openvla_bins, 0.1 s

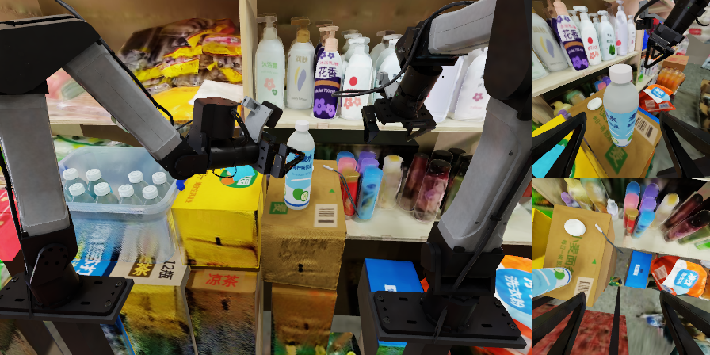R 279 -94 725, -5 56 83, 99 -7 10, 97. L 39 -66 686, 79 -13 60, 59 43 -68, 97. Camera 683, 0 -84 -54

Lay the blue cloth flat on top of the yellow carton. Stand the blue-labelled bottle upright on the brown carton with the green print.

128 128 128 128 128 128 255 122 118 117 128 128 127 255
